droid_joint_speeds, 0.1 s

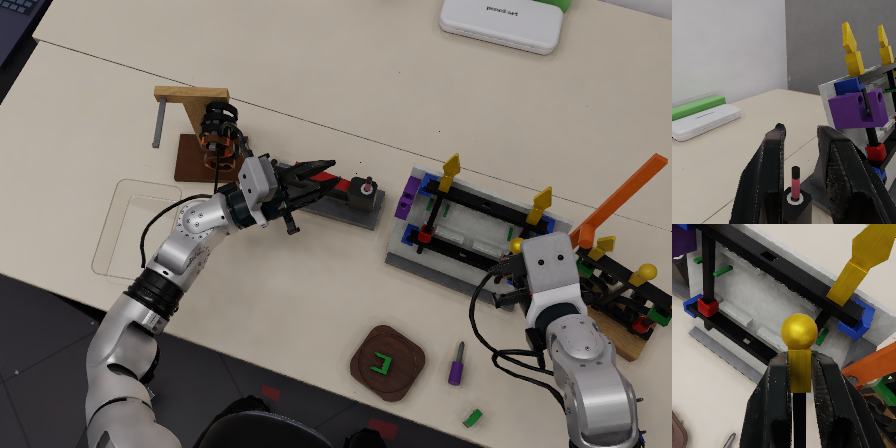R joints -60 -64 9 -11 68 80 6, 364 -173 194, 72 34 -61, 51 -85 14, 13. L joints -40 40 -21 22 -50 -8 -39, 406 88 177, 63 -76 16, -77 -64 -4, 19. Camera 75 -34 922, 34 12 -93, 32 -95 0

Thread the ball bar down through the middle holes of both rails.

[-0.79, 0.36, 0.06, 0.26, 0.26, -0.01, -0.93, 1.00, 0.00, 0.00, 0.00, 0.00, 0.00, 0.00, 0.00, 0.76]
